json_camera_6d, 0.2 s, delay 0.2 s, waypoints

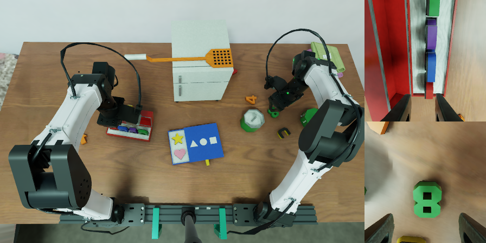R 385 -66 811, -2 36 93, 84 -50 21, 55. L -231 -5 725, -1 35 94, -16 93 -34, 22. Camera 794, 1 -34 -94
{"right": {"position": [0.385, -0.066, 0.811], "rotation": [-0.539, -0.789, 0.296, 0.842, -0.495, 0.213], "gripper": 0.055}, "left": {"position": [-0.231, -0.005, 0.725], "rotation": [0.987, 0.152, -0.047, -0.158, 0.926, -0.343], "gripper": 0.022}}

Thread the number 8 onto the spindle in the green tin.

{"right": {"position": [0.385, -0.058, 0.829], "rotation": [-0.547, -0.782, 0.297, 0.837, -0.506, 0.209], "gripper": 0.056}, "left": {"position": [-0.231, -0.006, 0.725], "rotation": [0.987, 0.154, -0.045, -0.160, 0.927, -0.339], "gripper": 0.022}}
